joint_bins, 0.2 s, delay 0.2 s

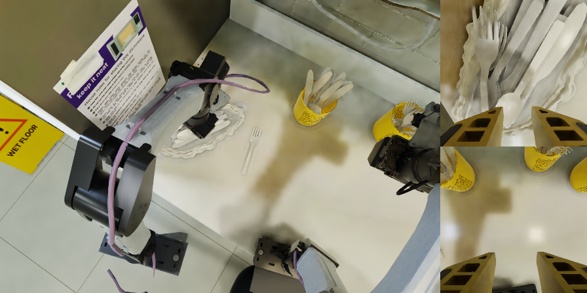R joints -22 72 78 -77 -4 -10, 219 -316 228, 31 -12 -94, -38 -93 -1, 38. L joints -10 106 75 -59 -5 15, 318 90 58, 3 9 -100, -57 -82 -9, 25. Camera 63 12 760, 28 1 -96, 9 -100 1

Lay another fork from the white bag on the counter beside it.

128 128 128 128 128 128 106 134 127 126 131 128 133 69
